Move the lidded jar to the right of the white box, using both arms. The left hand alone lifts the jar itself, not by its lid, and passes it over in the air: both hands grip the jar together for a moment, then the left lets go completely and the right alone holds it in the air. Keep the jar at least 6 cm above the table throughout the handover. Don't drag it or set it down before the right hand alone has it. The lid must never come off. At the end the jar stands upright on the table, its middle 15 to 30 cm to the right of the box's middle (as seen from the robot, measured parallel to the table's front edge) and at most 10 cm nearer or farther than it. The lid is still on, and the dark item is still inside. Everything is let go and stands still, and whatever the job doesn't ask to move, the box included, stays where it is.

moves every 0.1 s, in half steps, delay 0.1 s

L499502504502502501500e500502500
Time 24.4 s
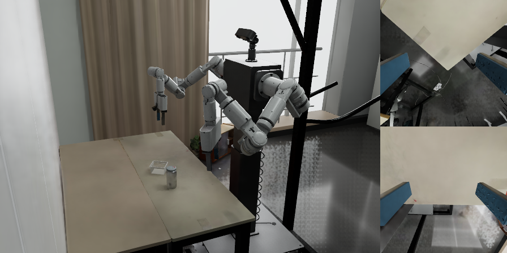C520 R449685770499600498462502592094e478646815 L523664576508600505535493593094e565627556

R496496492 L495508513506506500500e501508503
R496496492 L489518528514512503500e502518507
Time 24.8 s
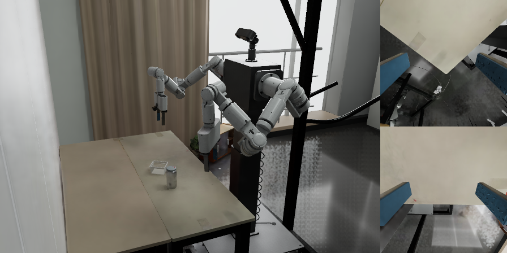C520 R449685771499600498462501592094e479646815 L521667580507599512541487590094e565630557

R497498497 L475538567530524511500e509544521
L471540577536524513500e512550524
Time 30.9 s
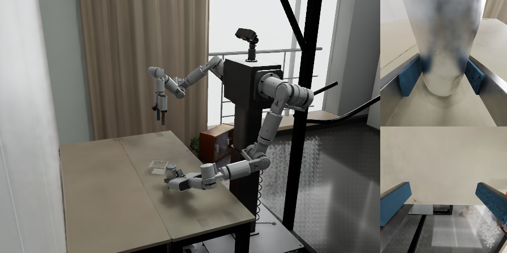C520 R448684770499600498462502592094e478646815 L471716639438530572576500565050e582674604

L500474500e512504490
L500476500e511504489
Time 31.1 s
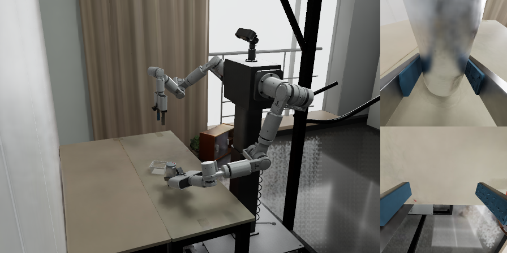C520 R448684770499600498462502592094e478646815 L471714639438531572576500565050e583675603

L500488500
hold
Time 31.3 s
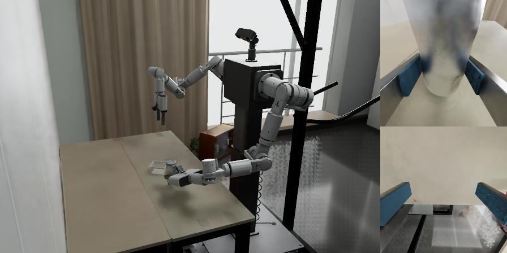C520 R448684770499600498462502592094e478646815 L471711639438530572576500565050e584675602

hold
hold
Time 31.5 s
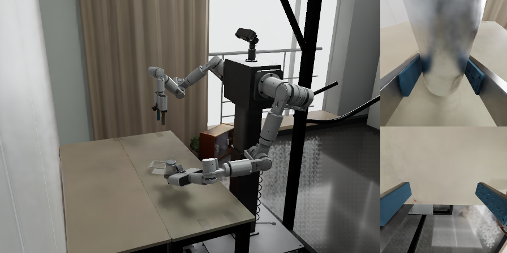C520 R448684770499600498462502592094e478646815 L471711639438530572576500565050e583675602

L487478518500504500490e484494496
L458428561502516501490e447474487
L447396589500524500490e420458479
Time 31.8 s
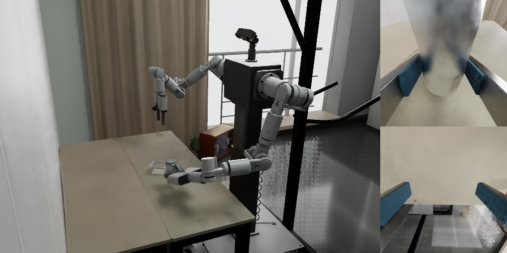C520 R448684770499600498462502592094e478646815 L468706645442531576579499561050e579672601

L461416571497518501490e436462482
L485466529497508501490e475484493
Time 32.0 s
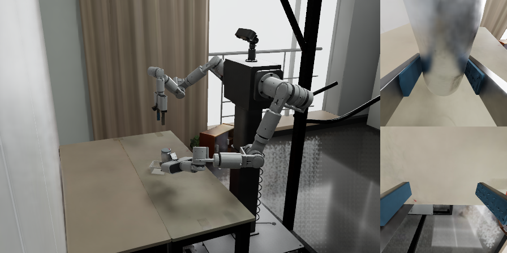C520 R448684770499600498462502592094e478646815 L464697652447531579583499556050e573669600

L497494503
hold
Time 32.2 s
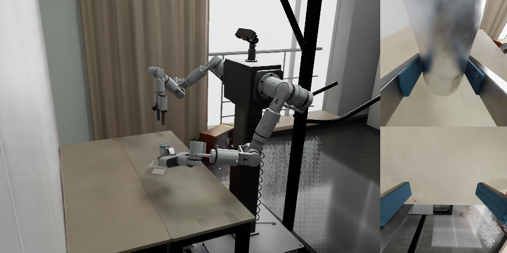C520 R448684770499600498462502592094e478646815 L462694654449531580584500554050e571668599

hold
hold
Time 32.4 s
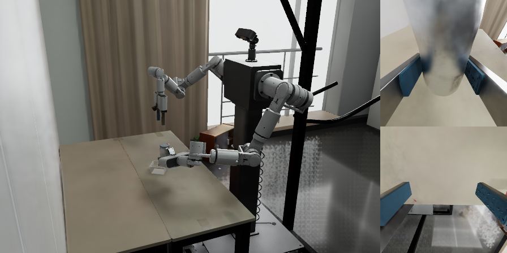C520 R448684770499600498462502592094e478646815 L462694654449531580584500554050e571668599

R500502494498496499500e501500498
R500506477494488500500e501502496
R501510451489478500500e501504492
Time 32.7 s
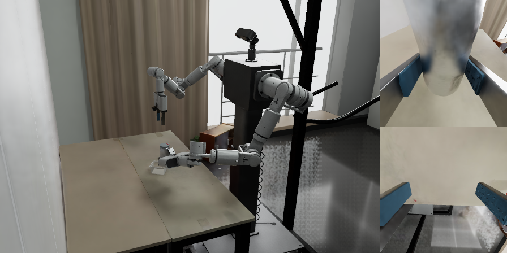C520 R448685768499600496458503591094e478646815 L462694654449531580584500554050e571668599

R504514427483468500500e501504485
R506516404476460502500e504508484
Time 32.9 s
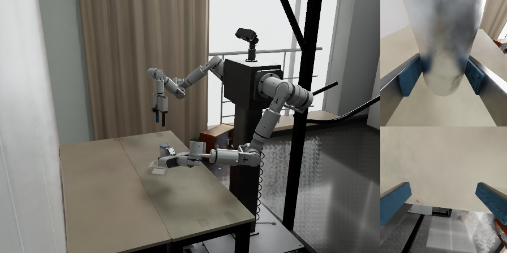C520 R448687761500599489447509584094e479647814 L462694654449531580584500554050e571668599

R511514386470454501500e503508480
R520512373467448503500e504508478
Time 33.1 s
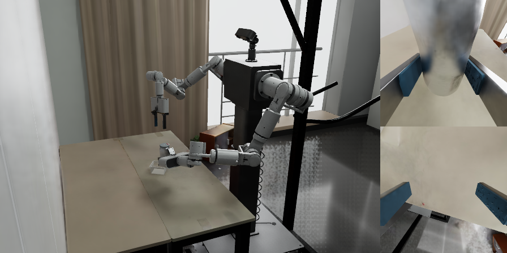C520 R449688749502598478433518572094e479647812 L462694654449531580584500554050e571668599

R527506361462448505500e505508476
R534498353457450507500e505510474
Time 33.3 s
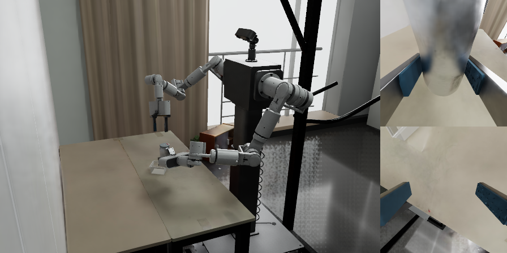C520 R452689733506594465419525553094e480648809 L462694654449531580584500554050e571668599

R537490350456452509500e506510472
R539482350453454510500e507508471
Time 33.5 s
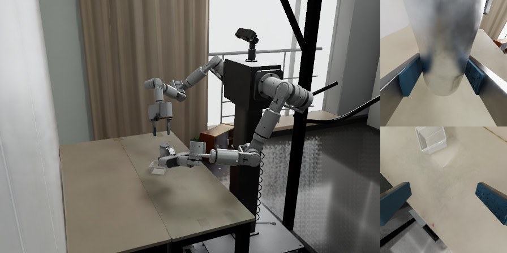C520 R456689717511587452410530532094e480649806 L462694654449531580584500554050e571668599

R536474358453462512500e508508473
R534470365454468515500e508508473
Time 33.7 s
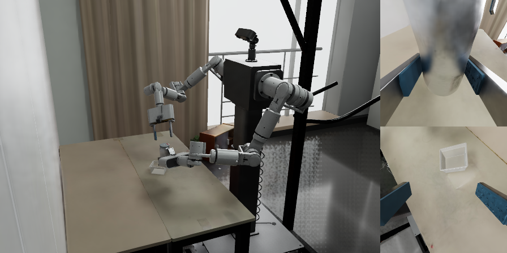C520 R460686701516577439405529512094e481650803 L462694654449531580584500554050e571668599

R526466375455474517500e508508473
R520466390458482514500e507506475
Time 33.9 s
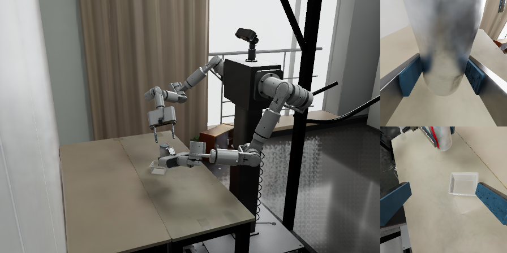C520 R462683691518570430403525500094e481651801 L462694654449531580584500554050e571668599

R513468402462488516500e507506477
R504472414467492515500e507504477
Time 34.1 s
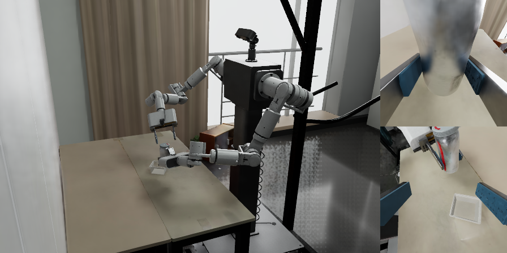C520 R464679676518557420402516489094e482652798 L462694654449531580584500554050e571668599

R497476428473496515500e506502479
R496482443478498513500e504502482
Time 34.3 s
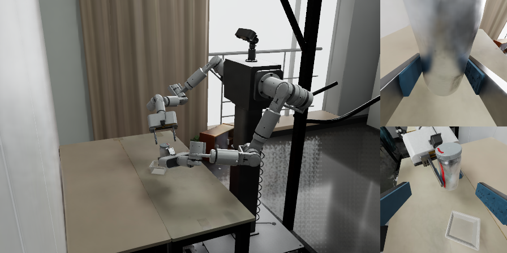C520 R464677670517551415402510486094e483652796 L462694654449531580584500554050e571668599

R495486457483500511500e503502486
R493490472489502507500e504502491
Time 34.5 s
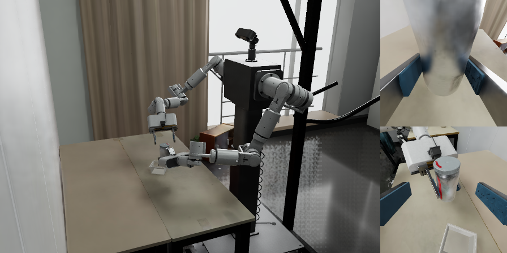C520 R464675664515544411401503485094e484652794 L462694654449531580584500554050e571668599

R496494483494502504500e502500494
R498498493e501500498
